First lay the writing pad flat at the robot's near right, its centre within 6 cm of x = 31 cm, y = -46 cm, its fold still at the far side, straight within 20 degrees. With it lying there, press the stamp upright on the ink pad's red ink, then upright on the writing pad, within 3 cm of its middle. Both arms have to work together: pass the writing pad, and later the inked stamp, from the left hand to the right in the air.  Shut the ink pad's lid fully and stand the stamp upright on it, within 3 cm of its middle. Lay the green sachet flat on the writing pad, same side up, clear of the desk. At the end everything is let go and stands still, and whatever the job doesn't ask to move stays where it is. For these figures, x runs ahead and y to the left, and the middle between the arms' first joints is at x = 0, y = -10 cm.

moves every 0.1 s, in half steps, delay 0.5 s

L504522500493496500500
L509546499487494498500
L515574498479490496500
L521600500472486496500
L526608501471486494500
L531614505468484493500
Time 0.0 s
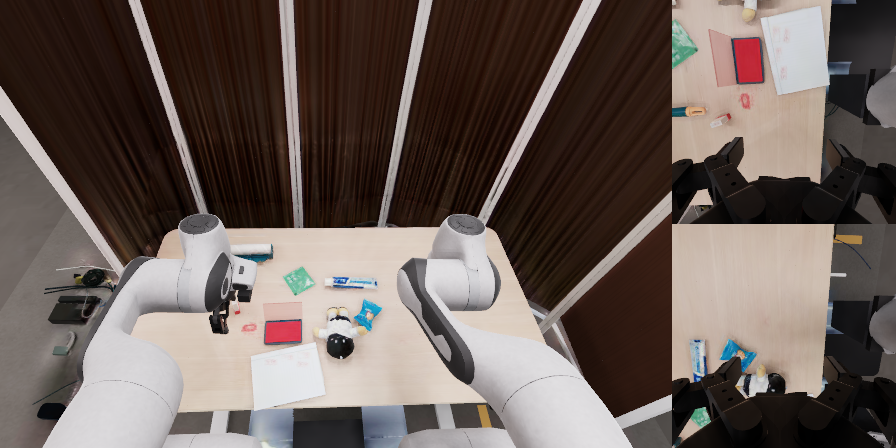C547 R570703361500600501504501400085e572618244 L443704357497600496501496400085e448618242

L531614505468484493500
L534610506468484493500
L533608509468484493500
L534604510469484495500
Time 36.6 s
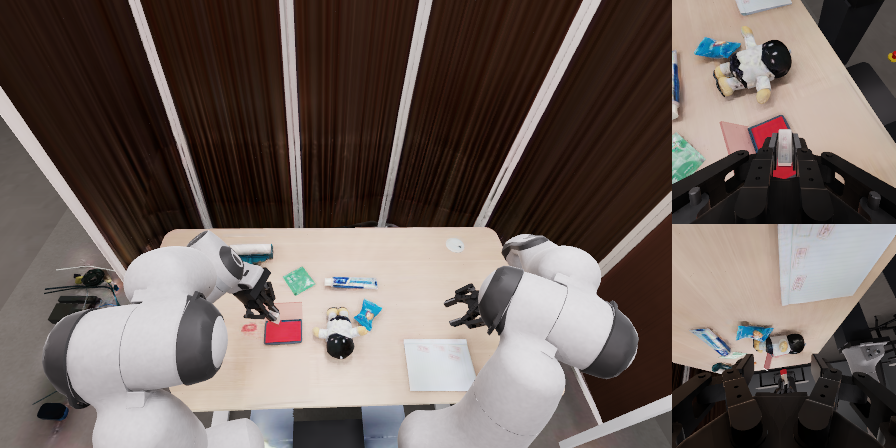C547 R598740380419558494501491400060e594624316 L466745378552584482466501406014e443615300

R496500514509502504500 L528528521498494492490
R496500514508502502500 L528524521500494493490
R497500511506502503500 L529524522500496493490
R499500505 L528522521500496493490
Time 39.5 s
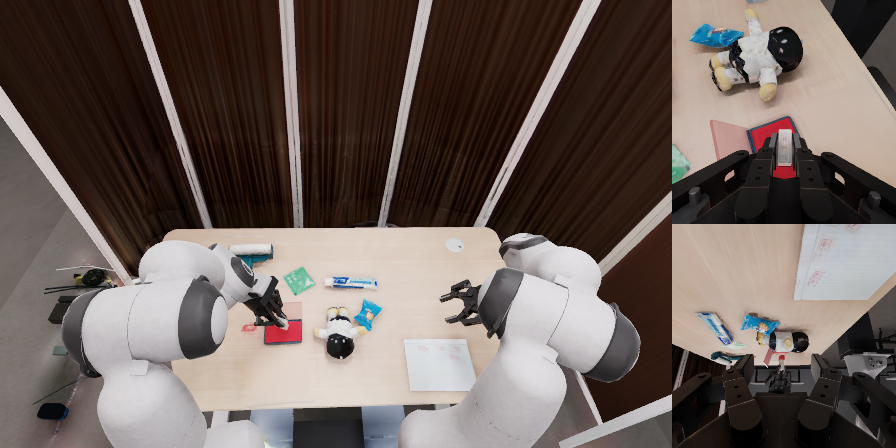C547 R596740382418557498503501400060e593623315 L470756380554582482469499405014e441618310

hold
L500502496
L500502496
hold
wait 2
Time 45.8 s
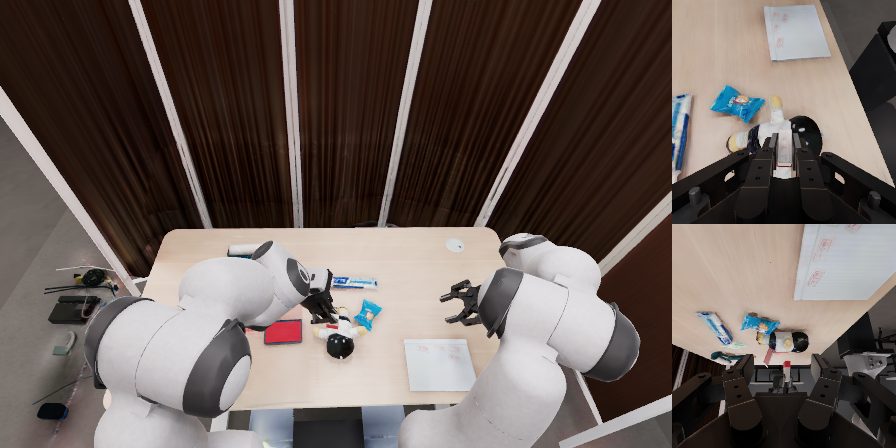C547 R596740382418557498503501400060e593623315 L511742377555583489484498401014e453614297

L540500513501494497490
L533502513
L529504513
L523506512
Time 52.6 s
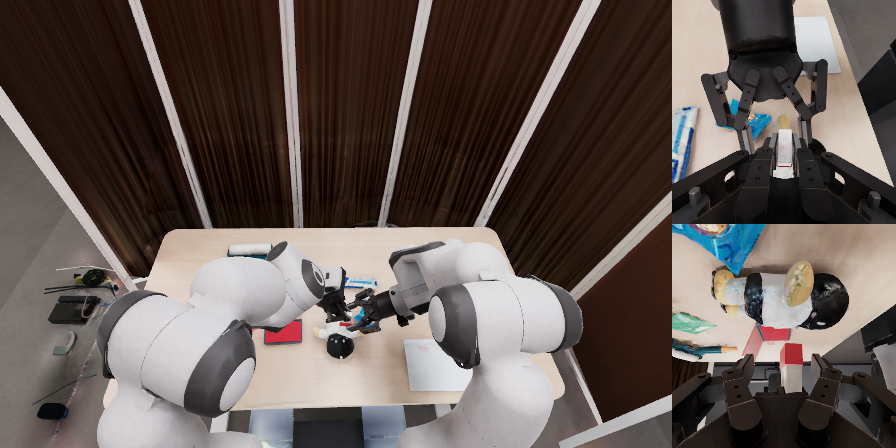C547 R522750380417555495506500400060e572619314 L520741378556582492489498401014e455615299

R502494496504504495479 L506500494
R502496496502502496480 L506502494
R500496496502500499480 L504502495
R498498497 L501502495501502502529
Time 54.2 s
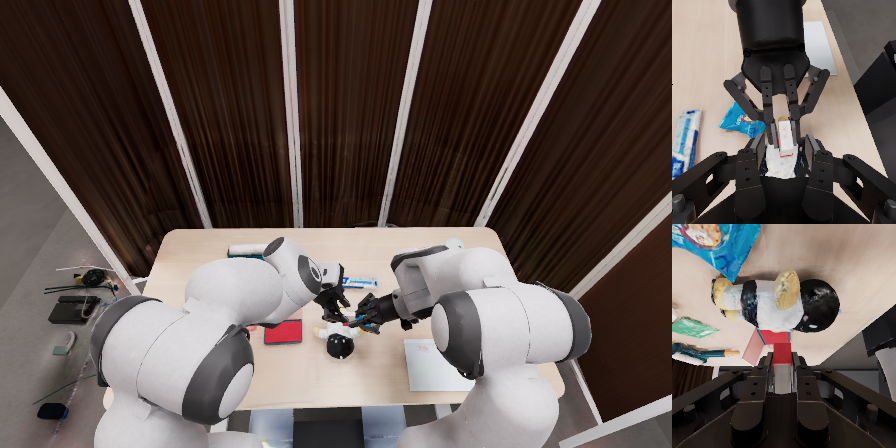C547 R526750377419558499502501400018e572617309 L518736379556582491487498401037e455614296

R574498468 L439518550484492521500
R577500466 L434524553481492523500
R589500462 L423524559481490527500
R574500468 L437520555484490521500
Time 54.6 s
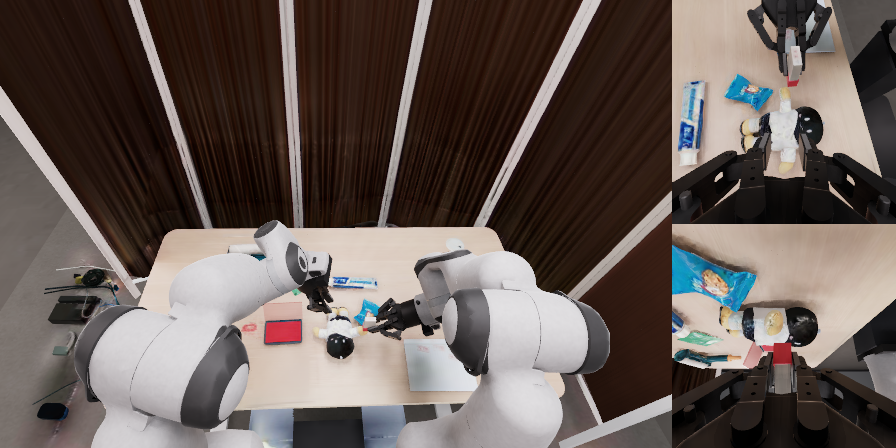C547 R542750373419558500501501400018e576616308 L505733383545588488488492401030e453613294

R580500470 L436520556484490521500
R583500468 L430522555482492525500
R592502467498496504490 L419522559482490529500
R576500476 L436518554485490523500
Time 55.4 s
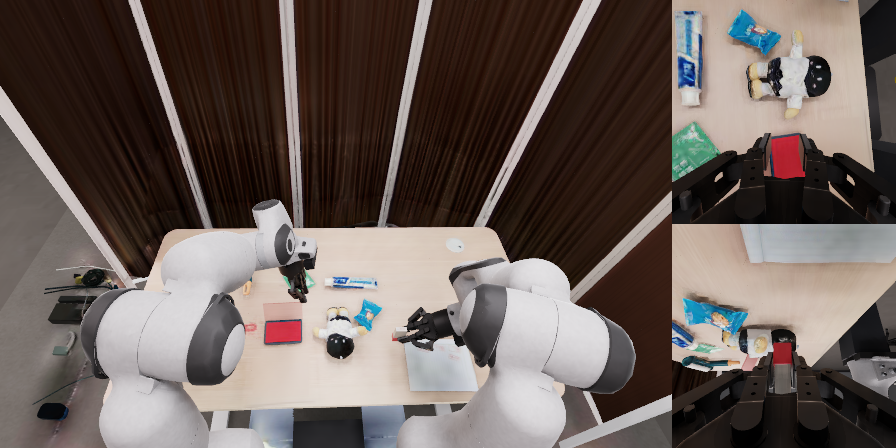C547 R565751365419558500501501400018e582616305 L484736393523594476495477403030e449617306

R586518477496494505490 L457540537491492519500
R590526475496494505490 L464554526493494516500
R598534470495492503490 L465564516493494516500
R581532476493494504490 L471554514495494512500
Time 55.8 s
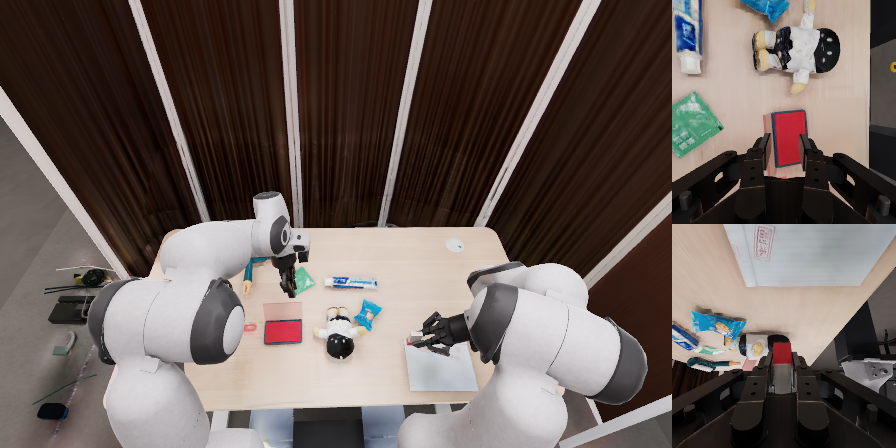C547 R576750362419559501500502400018e585616304 L475738397513595470500470405030e447620313

R567548479494494506490 L480548517499494510500
R551560484494492506490 L485540518501494509500
R542568485494492506490 L487534517503494510500
R538568485493492504490 L489530516503494510500
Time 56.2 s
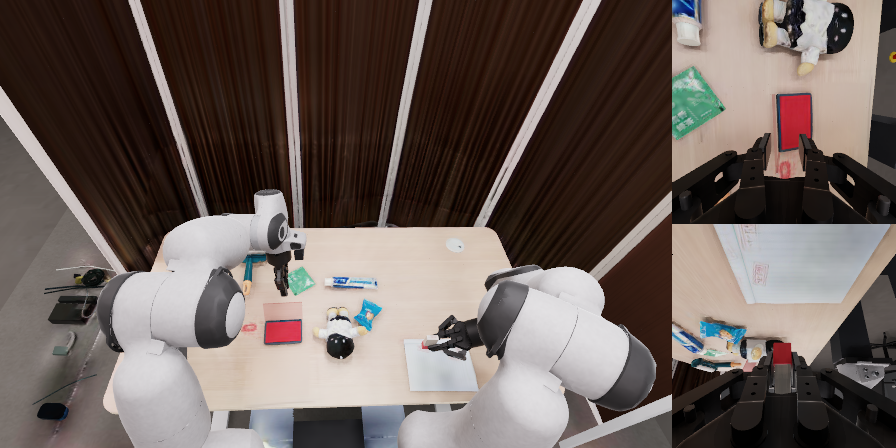C547 R585750359419559502500503400018e588617305 L471742400509594467502466406030e446623319

R537564488495492503490 L488528514503494510500
R533550490495494503490 L487526513503494510500
R528544493497494502490 L487522513503494510500
R525540495 L485520514502494508500
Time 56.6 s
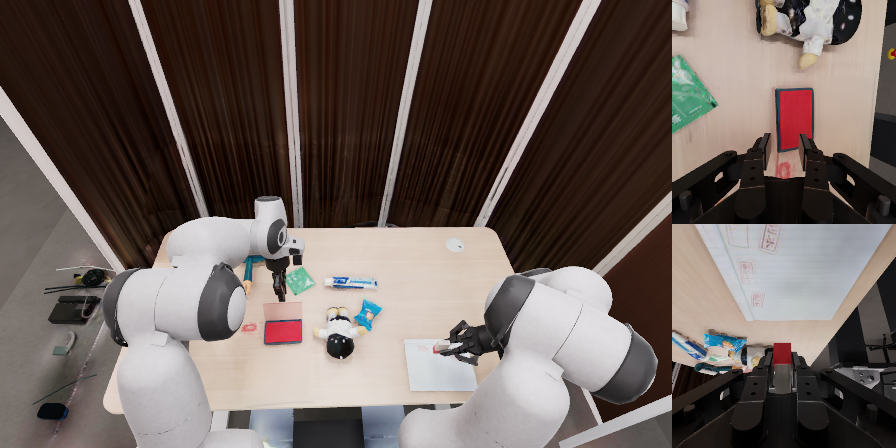C547 R593754358419559502499503400018e592620309 L469748399508593464502464407030e445625322

R523538496 L485518514502494508500
R521540497 L485516514502494508500
R520542495 L488516514502496508500
R519542496 L489514513502496508500
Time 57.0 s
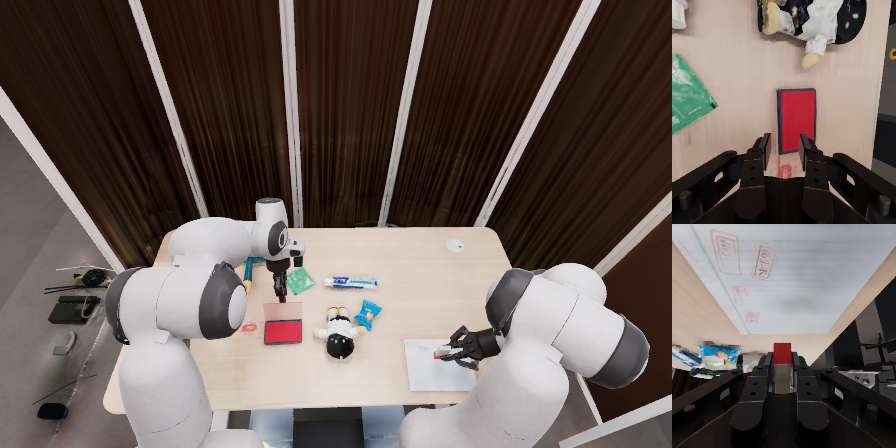C547 R595760356418557500501502400018e596623314 L470750399507593464503464407030e445626323

R518538499 L494510510
R516532500 L500504507
R517526502 L501500506
R515524503 L500496504
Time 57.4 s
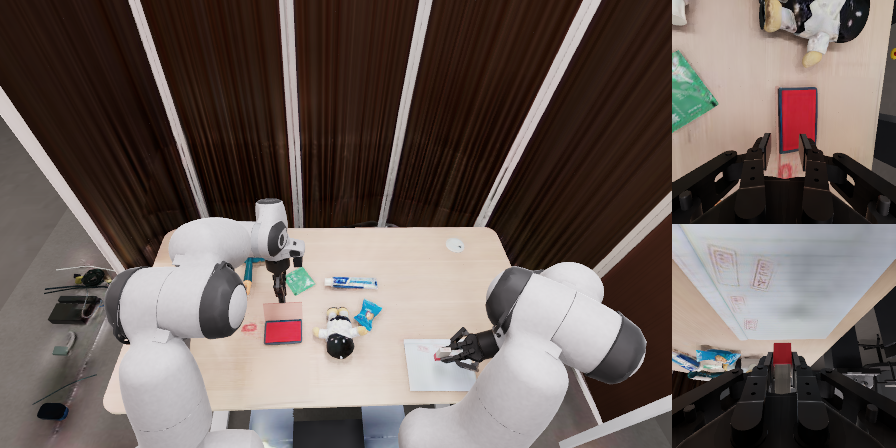C547 R596763356418558499502501400018e597625316 L468751399506593465504464407030e445626323

R515522503 L500496504
R515522503
R514522501
R510518501
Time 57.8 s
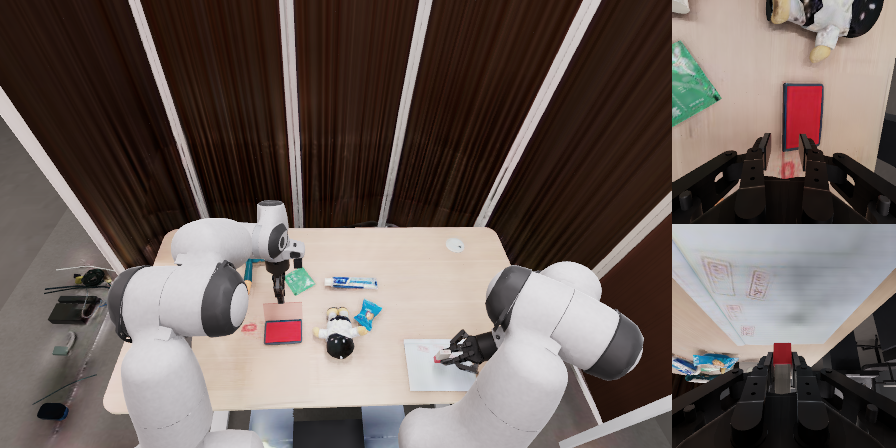C547 R596765355418558498502501400018e598626318 L468753400504594465507465407030e445627324

R504510500
hold
R498494501
R496488500
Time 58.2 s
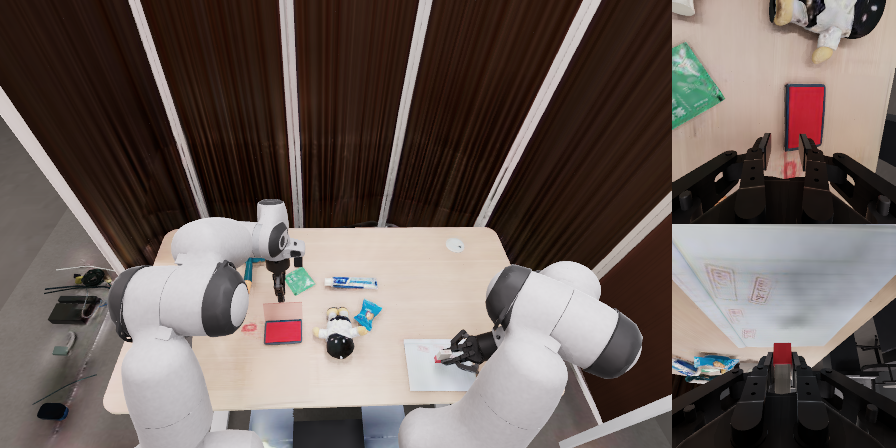C547 R597766356418558498503501400018e599627319 L468752401504594466507466406030e445627324

R497488499
R497488499
R499490498
R499490498
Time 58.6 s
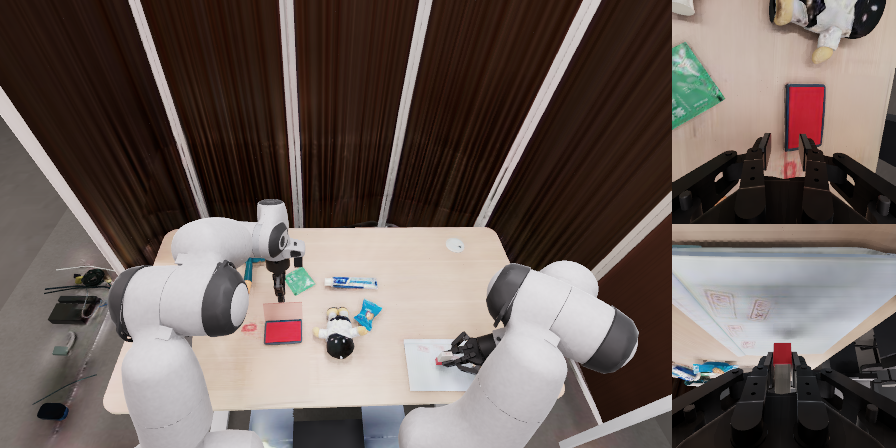C547 R598769356418557498503500400018e601629321 L468752401504594466507466406030e445627324

R499492498
R499492498
R498496497
R497498495
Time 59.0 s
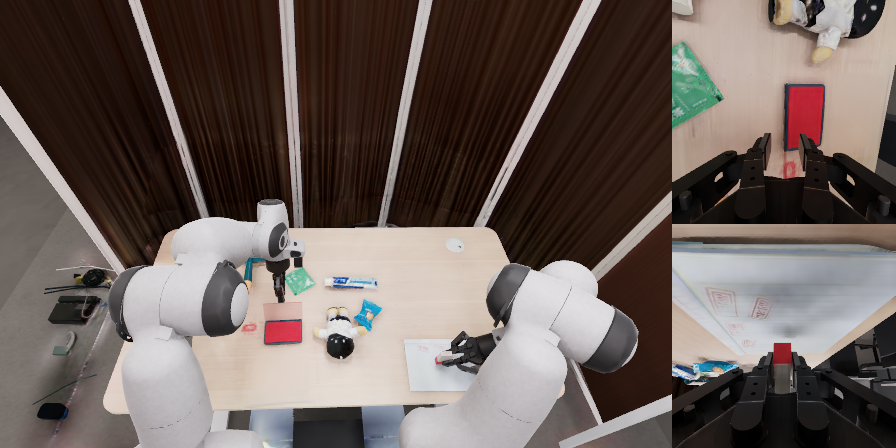C547 R598769356418557497503500400018e601630321 L468752400504594465507465406030e445627324

R498500492
R496500493
R498500492
R500500496
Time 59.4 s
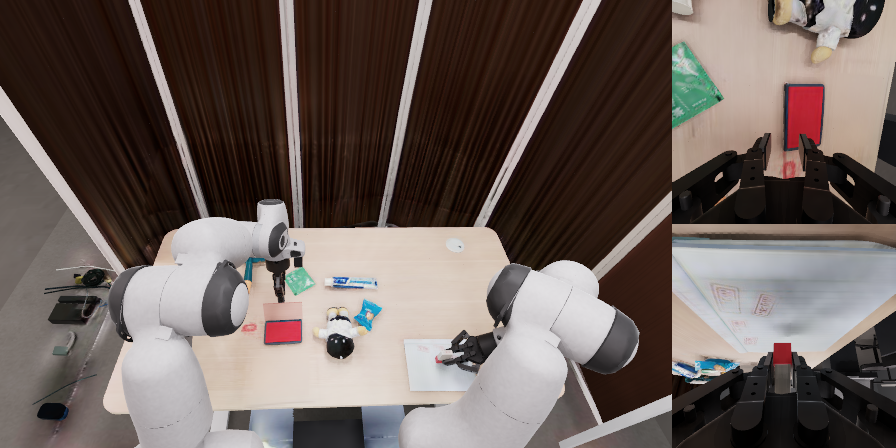C547 R598768356418557498503501400018e600629321 L468752400504594465507465407030e445627324

hold
hold
hold
hold
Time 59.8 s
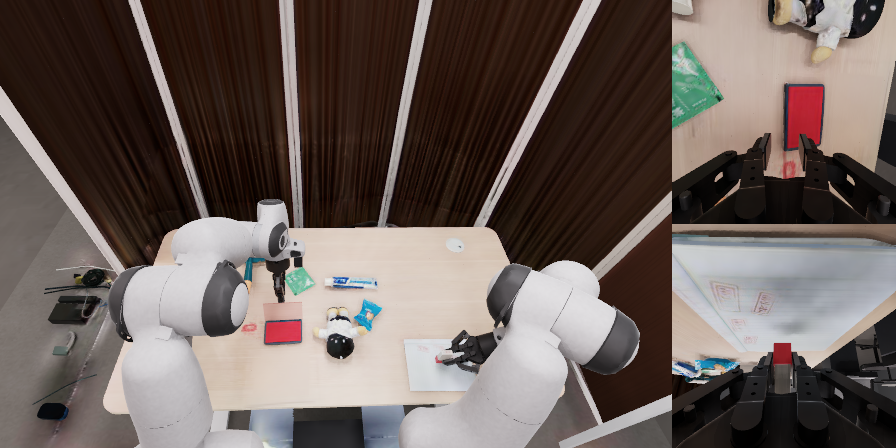C547 R598767356418557498503501400018e600629320 L468752400504594465507465407030e445627324

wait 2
R499514498 L501510497501498497500
R499526498 L504520495501494497500
R500534500 L505538488501494497500
R500540500 L506556483501494497500
R499544503 L505560481502494496490
R499546503 L503554482503496498490
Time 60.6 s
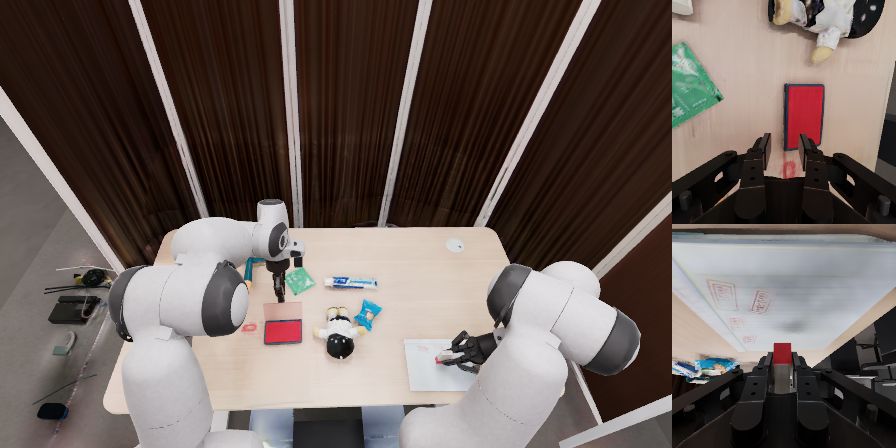C547 R598767356418557498503501400018e600629320 L468752400504594465507465407030e445627324

R499550505 L502536487503496498470
R499552510 L500520493503496498479
R501554513 L501510497504496500480
R501556518 L500508500504496500494
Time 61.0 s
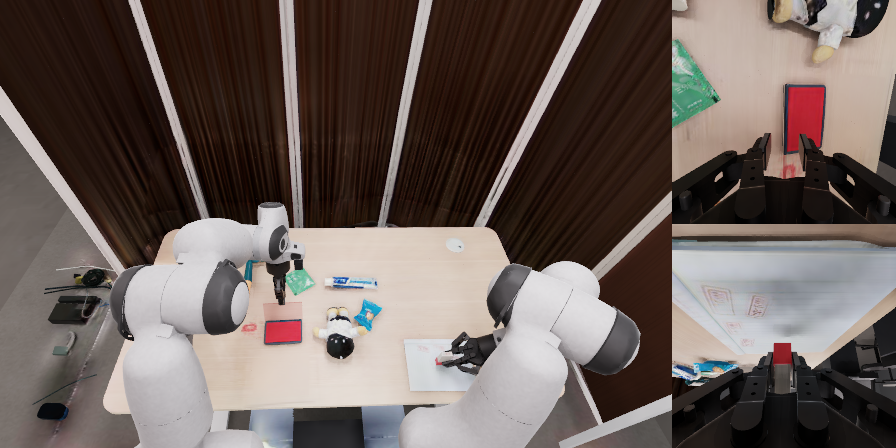C547 R598769355418557498502500400018e600629321 L468756399505593465507464407030e445628326

R503548521 L497506495512496500500
R503542521 L495504491521496500500
R503542521 L491500480534496503500
R503542521 L489498469548496502497
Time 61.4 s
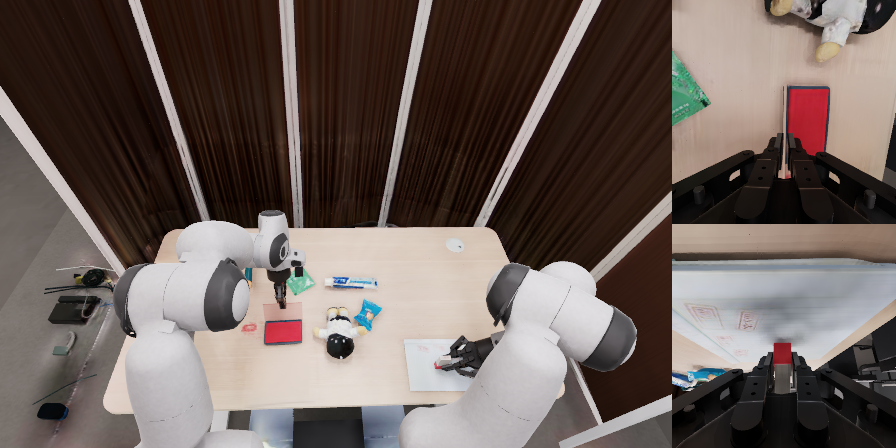C547 R597773353419558496503498400018e601631322 L469761397506593464507464407003e445629327

R503516521 L486498460556496504497
R503490521 L484500449559498505497
R500460523 L485504446556498504497
R494432525 L485506446550498506497
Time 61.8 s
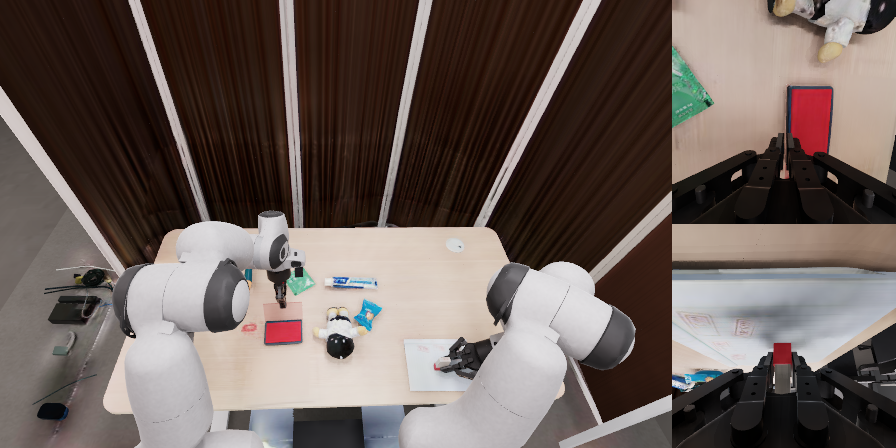C547 R597773353418558496503498400017e602631323 L469761398506594468507467406003e445628326

R490412522 L483508452542496505497
R465416523 L481510451542496505497
R439428519500496500490 L481512451546496503497
R440456512 L483512455535496500497
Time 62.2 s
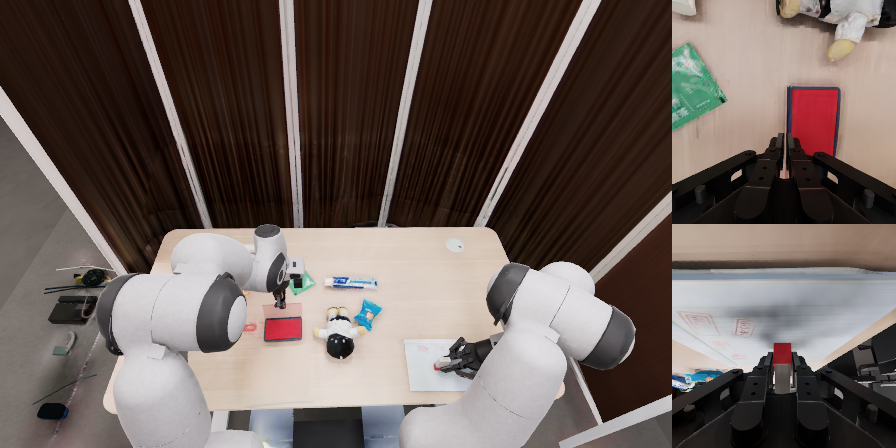C547 R597773353418558496503499400017e601631323 L468760396505600493508492401003e447621315

R423478515500492500490 L488512452534496499497
R415496522500494500490 L492514451534494499497
R432506522 L496512458528496497497e688538496
R427510529500498500490 L501514462531496498540e728560494
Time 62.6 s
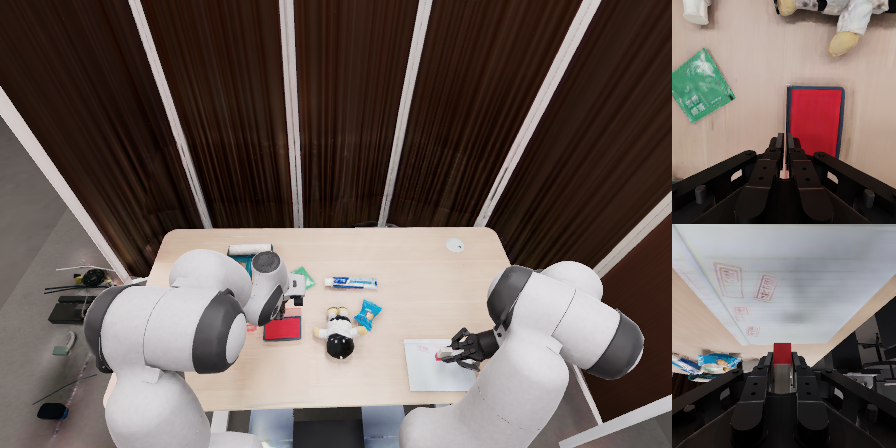C547 R596761358418557499502501400017e597625317 L468760392500598521506521402003e449617308

R421510535 L501514462535496500540e756578489
R435506531 L499512463532498502540e737576486
R427506534502500499490 L500504468524500505535e682556479
R419504536 L498492480516500504523e611530472
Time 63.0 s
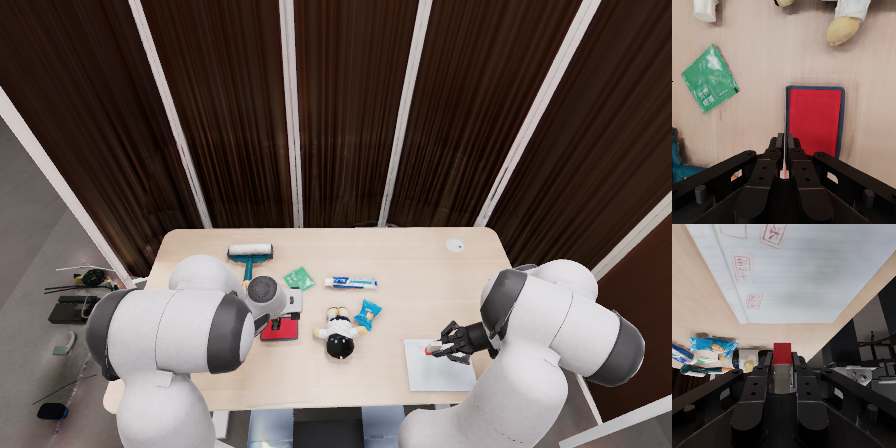C547 R585758359418557495506500400017e592622314 L466761388500595533507533406003e455618307

R435504531 L496490489508496502512
R426504532502500499490 L496508477491494496500
R420504533502500499490 L493518465474492492500
R434502530 L493516465475492489500
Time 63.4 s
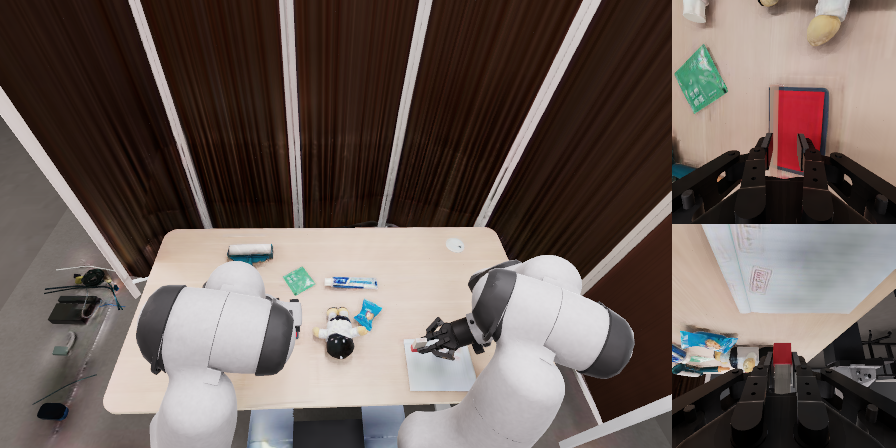C547 R577759362418557493508499400017e590622315 L467765383501593538508537408032e468621308

R426504532502500499490 L504510472469492486500e296452520
R418504534502500499490 L508500482465492484500
R434504530 L507496484470494488500e323468495
R426504532502500499490 L507500484463498489500e347478492
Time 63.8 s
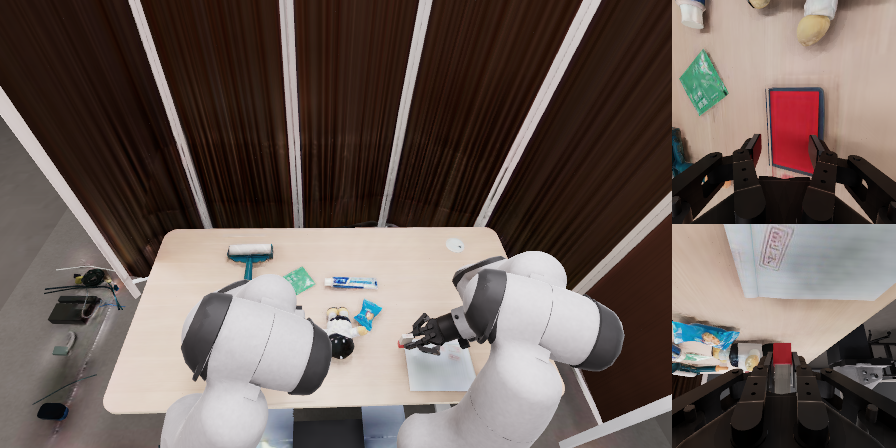C547 R565759366418557492510499400017e586622316 L466767380496593538504538408050e477624307

R418504534502500499490 L504506486454500490500e371488497
R433504532 L502502487457500490500e397492495
R425506535502500499490 L504504486459500489500e414496500
R418506539503500501490 L505506485461500488500e427502506
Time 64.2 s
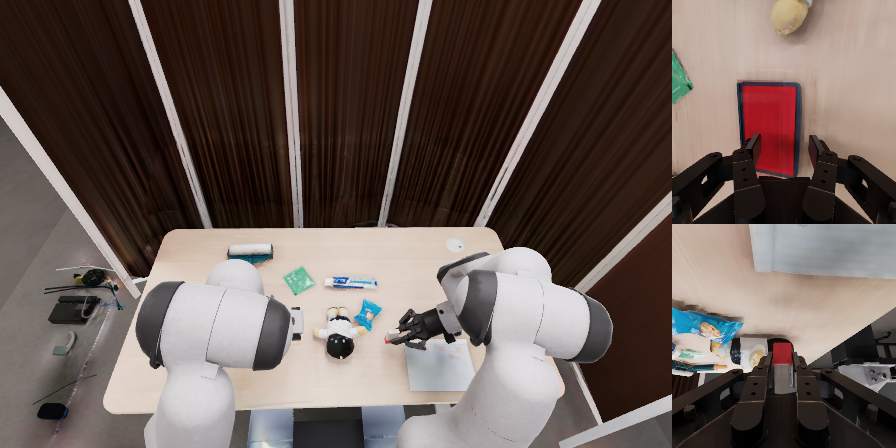C547 R555759369418557490511499401017e583622317 L467771376498597526508526404050e462621311

R432506538 L505502488468500489500e444502503
R425506542501498502490 L504506491480500489500
R417508549 L504514495490500492500
R431510545 L503520494496500493500
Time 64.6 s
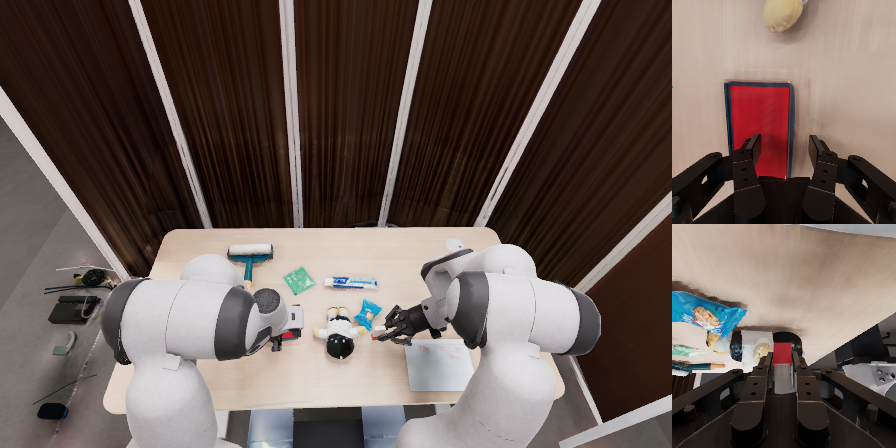C547 R547759371419557489513499401017e580622318 L466773375498599516509516402050e451620313

R422514548501500502490 L505526492496500493500
R413520549 L504526495497500495500
R427522545499500503490 L503520501
R424524545 L501522502
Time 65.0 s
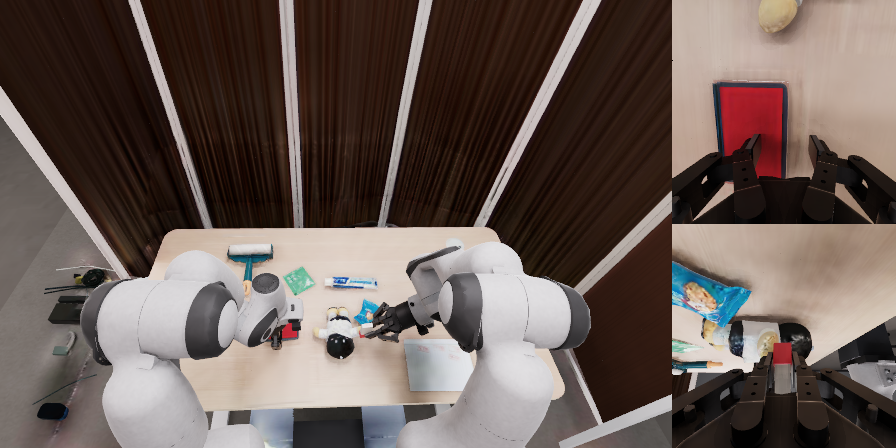C547 R536758374419558488515500401017e577622319 L466773375501600502509502400050e444620313

R423524547499498503490 L502526499
R433522544 L502506499
R443522541 L502484499
R457520534 L496454500496506498500
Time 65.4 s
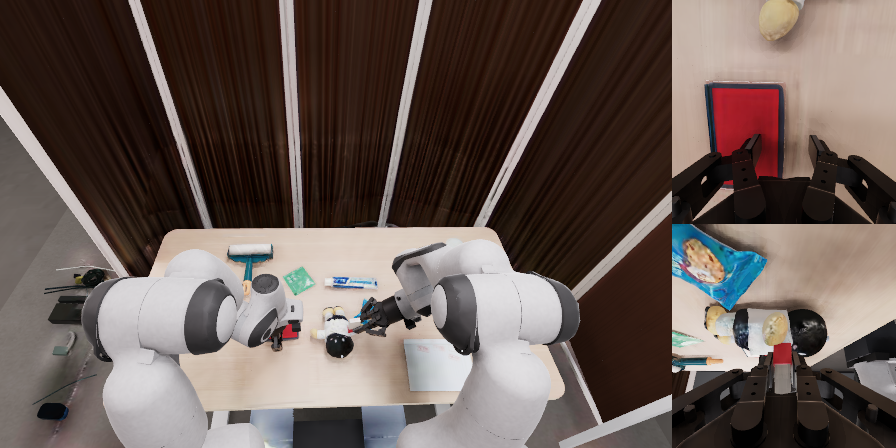C547 R528757377420558488516501401017e574622319 L467775374501600500509500400050e443621315

R471520529 L488426500493512500500
R461520525499504505490 L477404509490518503500
R446520522499504505490 L470390515491522505500
R434522522 L471396517492522507500
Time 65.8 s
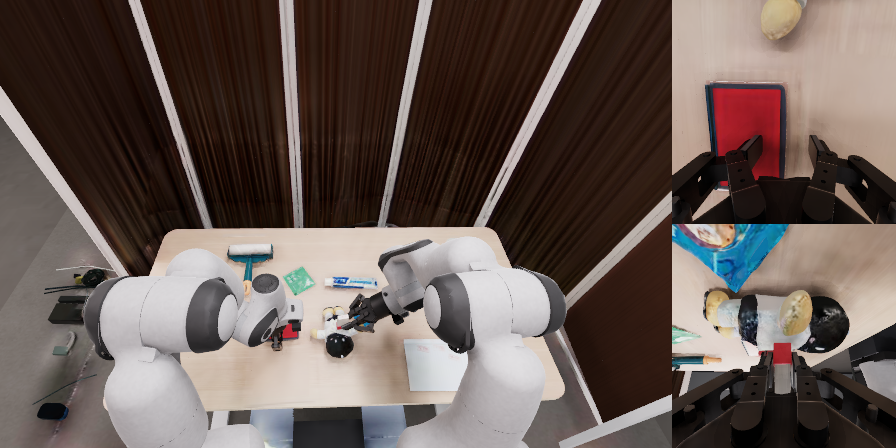C547 R519758380420559486518500402017e572623322 L467775374501600500509500400050e443621315

R412524519 L483412526490526506535
R396526520 L496430533485530506535
R404526519 L504454530486524504534
R399528518 L513466546485528502523
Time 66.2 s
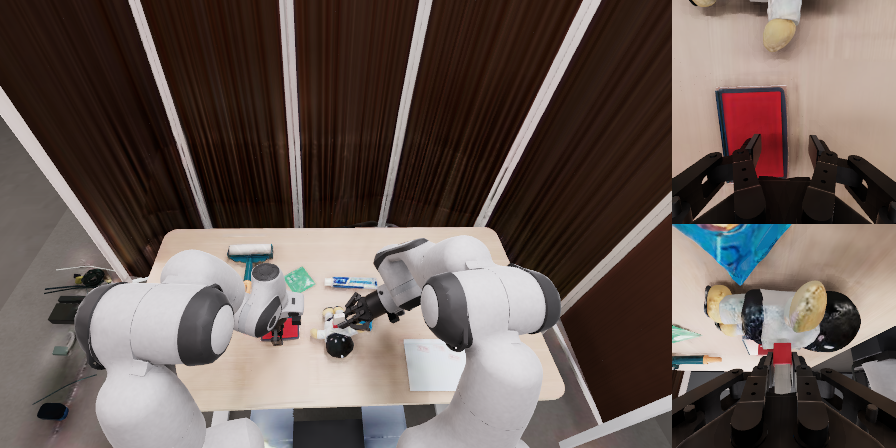C547 R517758381420558486518500402017e571624323 L467767376502600495502495400050e444618309

R397528519 L518474559484532505511
R410526520 L521486555483530503500
R403526520 L529488564480532502500
R398528520 L533490571478534502500
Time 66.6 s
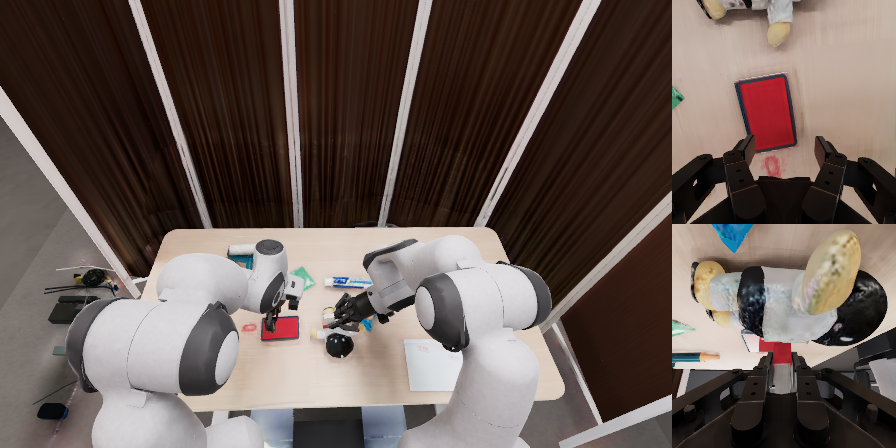C547 R507759381420558486518500402017e568625324 L465754381495599490489490401068e448615301

R407526520 L528492563482530501500
R412526519 L531488572480532502500
R416526519 L531486577479536503500
R432524519 L528488563482530501500
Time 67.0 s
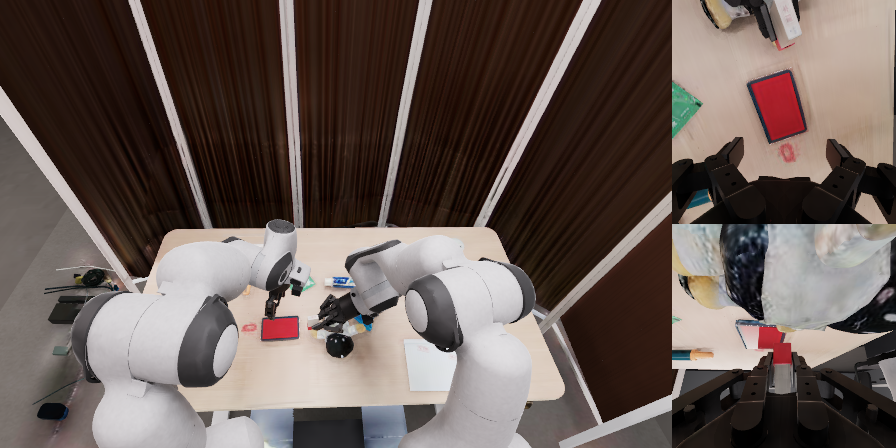C547 R494760380420558485519501402017e564627327 L467746389487598484475481405085e446617306

R449522520 L531488568482530501500
R464520519 L527490565482530501500
R474518520499506503490 L523488563483530503500
R476516519499506503490 L520494551487522501500
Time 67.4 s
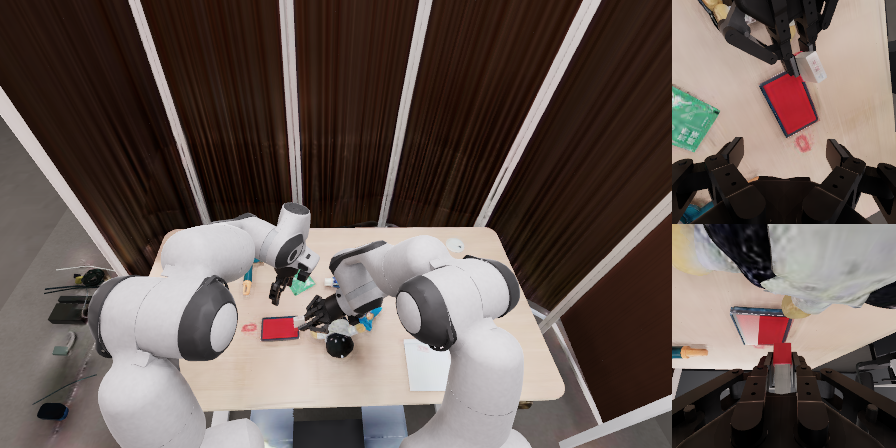C547 R484762380420558485519501402017e560629328 L470743399480595478462472412085e444622316

R475516517 L518498543488520500500
R475516517 L515498538488518500500
R478516513 L510496533488518500500
R483514510 L511496531490516499500
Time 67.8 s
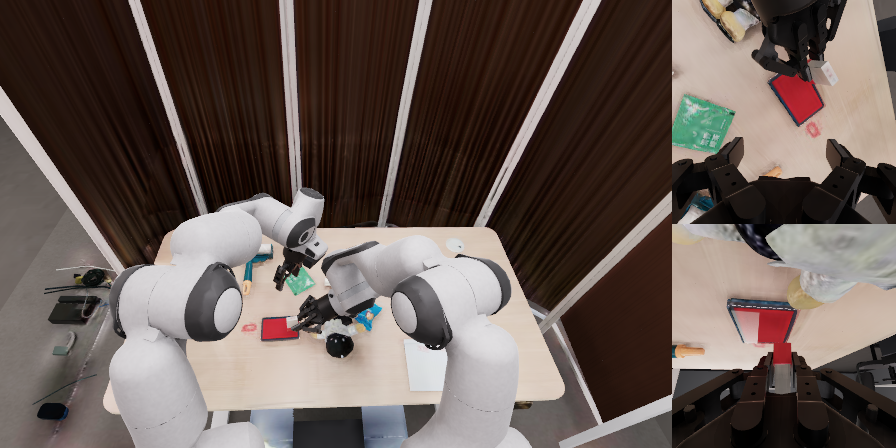C547 R481762380420558485519501402017e559630330 L473739406474593475453465419085e444627324

R490510506 L512496528490516499500
R497504502 L511498526492514498500
L510498524492514498500
R504494500 L510498524492514498500
